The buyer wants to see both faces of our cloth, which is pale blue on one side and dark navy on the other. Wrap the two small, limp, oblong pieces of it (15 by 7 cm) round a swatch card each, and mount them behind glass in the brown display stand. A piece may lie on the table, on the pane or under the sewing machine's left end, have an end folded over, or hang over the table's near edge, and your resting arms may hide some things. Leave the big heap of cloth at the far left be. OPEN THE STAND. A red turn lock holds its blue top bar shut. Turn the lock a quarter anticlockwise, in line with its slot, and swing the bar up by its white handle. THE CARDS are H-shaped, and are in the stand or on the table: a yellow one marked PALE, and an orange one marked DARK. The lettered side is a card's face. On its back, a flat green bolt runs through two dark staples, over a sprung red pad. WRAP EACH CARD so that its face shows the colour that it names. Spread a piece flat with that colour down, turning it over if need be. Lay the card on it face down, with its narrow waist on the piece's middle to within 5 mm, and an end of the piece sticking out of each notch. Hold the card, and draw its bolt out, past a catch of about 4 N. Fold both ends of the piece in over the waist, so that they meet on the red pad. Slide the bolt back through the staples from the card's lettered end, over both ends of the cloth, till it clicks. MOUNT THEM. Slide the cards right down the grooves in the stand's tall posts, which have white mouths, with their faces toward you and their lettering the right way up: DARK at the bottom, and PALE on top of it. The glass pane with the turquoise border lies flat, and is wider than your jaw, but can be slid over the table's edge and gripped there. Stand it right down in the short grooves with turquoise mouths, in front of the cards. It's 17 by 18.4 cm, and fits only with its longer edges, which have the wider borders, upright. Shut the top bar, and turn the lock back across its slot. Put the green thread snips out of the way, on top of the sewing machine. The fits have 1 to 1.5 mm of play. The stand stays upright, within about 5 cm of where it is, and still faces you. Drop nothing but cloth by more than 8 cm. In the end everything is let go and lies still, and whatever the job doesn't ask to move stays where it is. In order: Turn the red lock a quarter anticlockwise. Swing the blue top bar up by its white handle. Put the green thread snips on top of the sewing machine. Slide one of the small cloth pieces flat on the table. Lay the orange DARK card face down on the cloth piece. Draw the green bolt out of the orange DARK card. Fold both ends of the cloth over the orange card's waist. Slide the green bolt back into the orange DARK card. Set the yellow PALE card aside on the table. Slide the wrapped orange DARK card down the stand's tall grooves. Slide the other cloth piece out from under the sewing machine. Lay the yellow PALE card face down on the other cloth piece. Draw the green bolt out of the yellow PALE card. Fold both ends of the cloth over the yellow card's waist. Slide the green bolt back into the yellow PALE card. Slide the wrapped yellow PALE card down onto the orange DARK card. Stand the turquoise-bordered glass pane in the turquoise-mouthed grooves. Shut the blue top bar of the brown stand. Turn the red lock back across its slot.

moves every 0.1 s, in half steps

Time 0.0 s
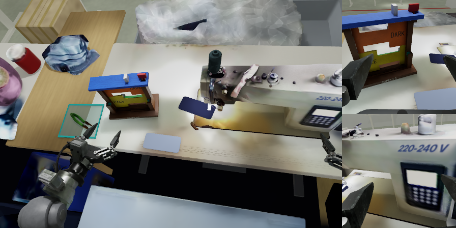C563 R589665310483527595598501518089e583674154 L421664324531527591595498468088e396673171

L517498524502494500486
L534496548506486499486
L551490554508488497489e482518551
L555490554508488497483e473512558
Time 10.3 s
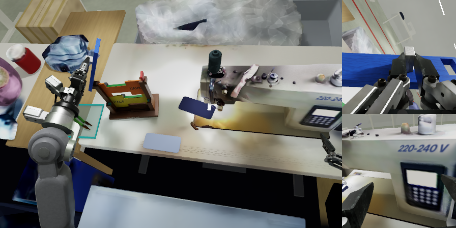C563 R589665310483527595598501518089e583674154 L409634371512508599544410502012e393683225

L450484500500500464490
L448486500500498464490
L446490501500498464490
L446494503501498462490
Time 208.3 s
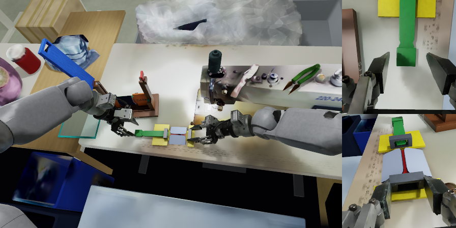C563 R481717332412547509510500599042e594616280 L429709338537593498494500400049e386581272

L484500504500500498500
L484502504
L490500501
hold
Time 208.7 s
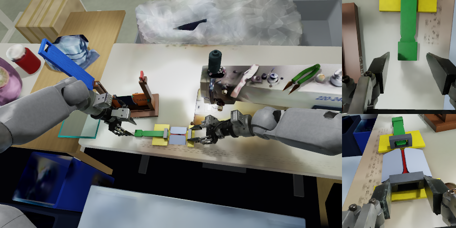C563 R481717332412547509510500599042e594616280 L427709338538593498494501400049e385582272

hold
hold
L502516500500500496500
L506528499499500494500
L506532499499500494500
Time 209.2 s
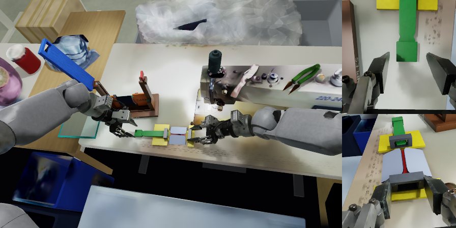C563 R481717332412547509510500599042e594616280 L428713338540592497493500400049e385584273

L506516501
L504512503500500496500
L506512503
L504516501500498496500
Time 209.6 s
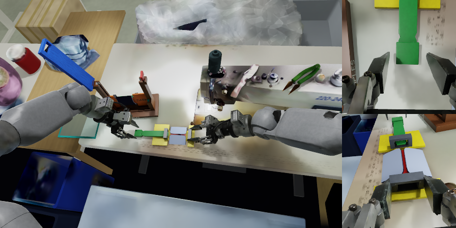C563 R481717332412547509510500599042e594616280 L428716338542591497493500400049e385587274

L506514501
L504514501
L504514501501500496500
L504510503
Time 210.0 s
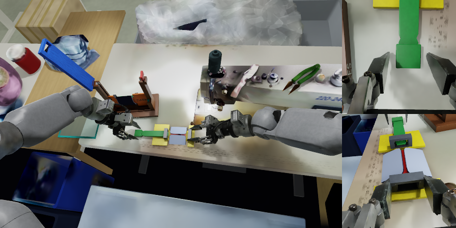C563 R481717332412547509510500599042e594616280 L429718338544590497493500400049e385589275

L502504502
L502500504
L502498504
L502498504
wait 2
L502500502500500500460
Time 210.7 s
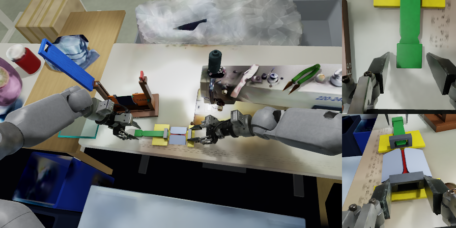C563 R481717332412547509510500599042e594616280 L429719338545589498494501400045e385589275

L502500500500500500460
L500500500500500500460
L500500498500500500471
L500500498500500500471
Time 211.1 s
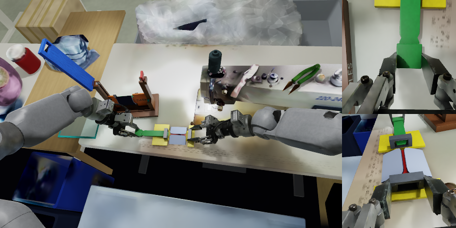C563 R481717332412547509510500599042e594616280 L429719338545589498494501400030e385589275

L500500498500500500471
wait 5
R500502498 L502492500501500508490
R500504498 L506482501502498514490
L522480499501500510490
L530484498
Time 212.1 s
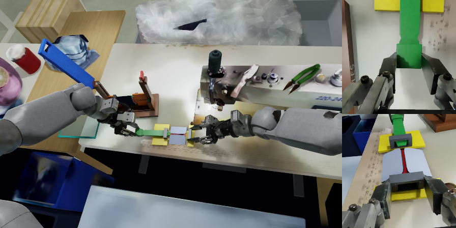C563 R481717333412547509510500599042e594616280 L430717338538592499495501400030e386585274

L532490498
L534490498
Re491490507 L532492498
Re489488507 L522492499
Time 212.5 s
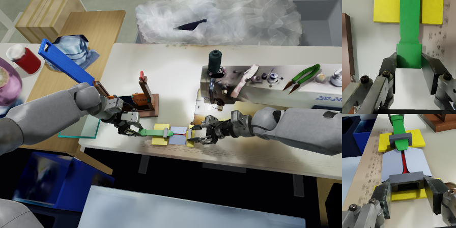C563 R481717332412547509511500599042e594615280 L434716338538593499495501400030e388584275

L522494499
L524494499
L528496501
L528496499
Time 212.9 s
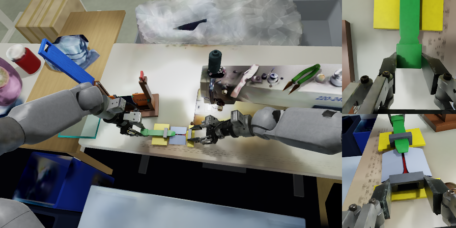C563 R481717332412547509510500599042e593615280 L436716337538593499495501400030e388583275

L524496499
L516496500
L512496501
L512496501
L512496501
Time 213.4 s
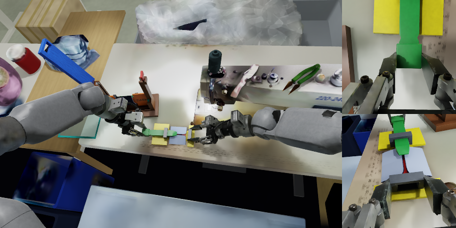C563 R481717332412547509510500599042e593615280 L438716337538593499495501400030e389583276

L512496501
L510496501
L506498499
hold
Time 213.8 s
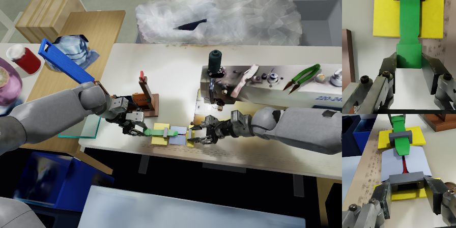C563 R481717332412547509510500599042e593615280 L439715337538592499495501400030e389583276

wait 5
L504492501
L508482501
L508484501
L504492501
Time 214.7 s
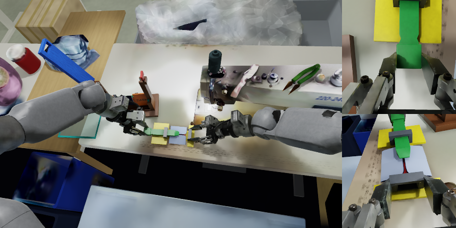C563 R481717332412547509510500599042e593615280 L440713337539592499494501400030e389582275

hold
hold
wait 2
L504498501
L510498501
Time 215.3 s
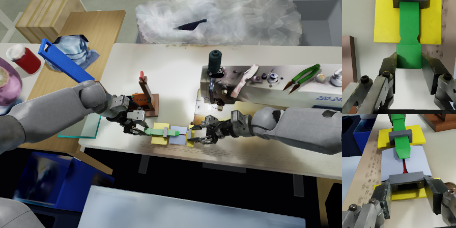C563 R481717332412547509510500599042e593615280 L441713337538592499495501400030e389582275

L514496500
L518496500
L518496502
L512496501
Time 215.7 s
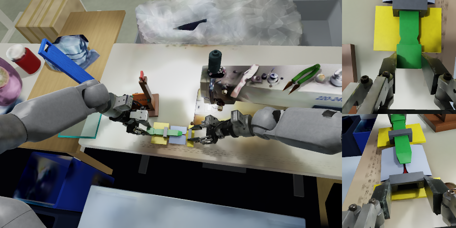C563 R481717333412547509510500599042e593615280 L444712337538592498494501400030e390581276

L510498501
L514500500
L518500500
L516500500
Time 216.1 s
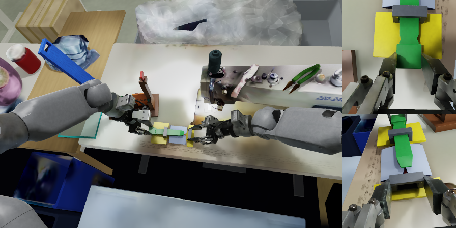C563 R481717333412547509511500599042e593614280 L446712337538592499494501400030e391581277

L516502500
R500502498 L518502500
R500502496 L518502498
R500504496 L518502498
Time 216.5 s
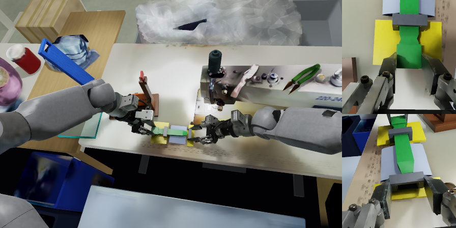C563 R481717333412547509511500599042e593614280 L449712337538592499495501400030e392581277

R500504496 L518502498
R500504496 L518502498
R500504496 L512502499
R500504496 L512502499
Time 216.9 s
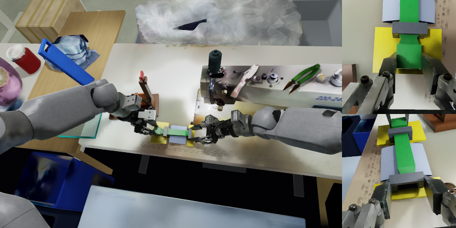C563 R481717333412547509511500599042e593614280 L451712336538592499495501400030e393581278

R500504496 L516502498
R500504496 L518502498
R500504496 L518504498
R500504496 L518504498
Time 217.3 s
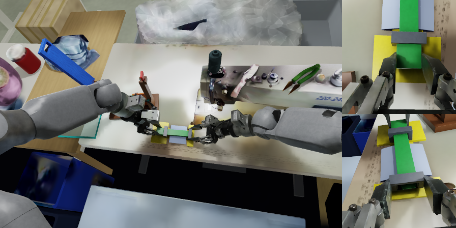C563 R481717333412547509511500599042e593614280 L454712336538592499494501400030e394581279

R500504496 L510504499
R500504496 L510502499
R497504494 L508502497
R497504494 L508502497
R497504494 L508502497
R497504494 L508502497
R497504494 L508502497
R497504494 L508502497
R497504494 L508502497
R502502498 L508502497
R506500499 L508502497
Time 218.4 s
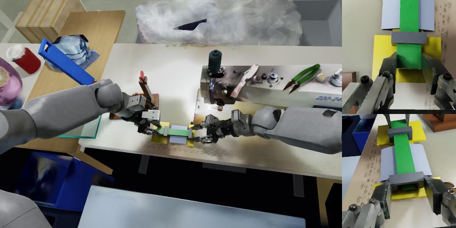C563 R482717333412547509510500599042e593614280 L454712336538592499495501400030e394580279

R506500499 L508502497500500498514
L506502499
L504502500
L490508499500498502492
